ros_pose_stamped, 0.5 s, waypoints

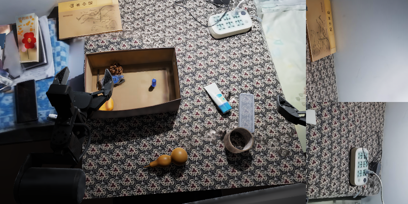R 373 -327 225, 80 22 -56, 27 -96 -1, 108. L 479 231 223, 96 -14 -25, -14 -99 1, 108. Camera 156 72 842, 31 -2 -95, -7 -100 0
right_pose: {position: {x: 0.3726, y: -0.3272, z: 0.2253}, orientation: {x: -0.876, y: -0.118, z: -0.463, w: 0.065}}
right_gripper: {position: 0.1080}
left_pose: {position: {x: 0.4791, y: 0.2309, z: 0.2232}, orientation: {x: 0.790, y: -0.051, z: 0.609, w: 0.047}}
left_gripper: {position: 0.1080}

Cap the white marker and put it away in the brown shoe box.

left_pose: {position: {x: 0.4618, y: 0.2815, z: 0.2180}, orientation: {x: 0.857, y: -0.083, z: 0.506, w: 0.044}}
left_gripper: {position: 0.0967}
